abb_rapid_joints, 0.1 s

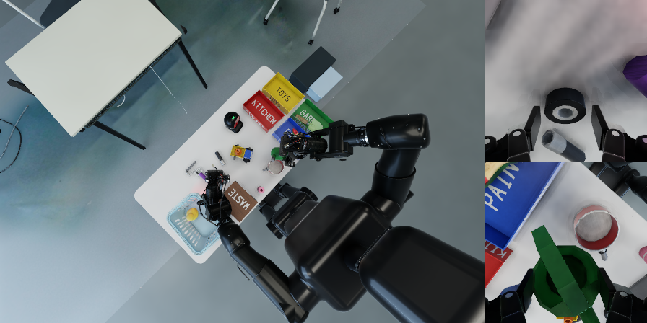R joints 126 -24 -54 108 -39 28 -7, 319 -174 194, 14 8 -99, -61 79 -3, 69. L joints -70 0 39 -22 78 -25 -31, 496 154 21, 25 -25 -94, 71 70 1, 56. Camera 385 66 1047, 7 -7 -100, -71 -71 0
T_ROB_R: MoveAbsJ [125.5,-24.0,-53.7,107.6,-38.8,28.4,-7.1], vmax, fine, tool0;
T_ROB_R: g_MoveTo 68.7;
T_ROB_L: MoveAbsJ [-70.2,0.2,39.0,-22.2,78.0,-25.2,-30.7], vmax, fine, tool0;
T_ROB_L: g_MoveTo 55.6;

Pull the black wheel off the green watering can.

T_ROB_R: g_MoveTo 27.3;
T_ROB_L: MoveAbsJ [-70.0,-0.1,39.1,-22.0,78.1,-25.3,-30.7], vmax, fine, tool0;
T_ROB_L: g_MoveTo 56.9;
